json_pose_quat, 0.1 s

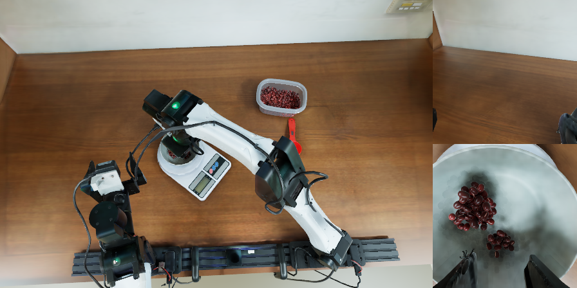R 304 134 98, 7 7 -100, 71 -70 0, 30. L 236 308 186, 96 25 -11, 25 -97 0, 95. Camera -15 51 864, 39 -1 -92, -4 -100 0
{"right": {"position": [0.304, 0.134, 0.098], "rotation": [0.019, -0.922, -0.384, -0.045], "gripper": 0.030}, "left": {"position": [0.236, 0.308, 0.186], "rotation": [0.084, -0.740, -0.095, -0.661], "gripper": 0.095}}

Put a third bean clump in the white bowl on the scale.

{"right": {"position": [0.316, 0.106, 0.140], "rotation": [0.029, -0.930, -0.362, -0.061], "gripper": 0.031}, "left": {"position": [0.236, 0.308, 0.185], "rotation": [0.085, -0.740, -0.094, -0.660]}}
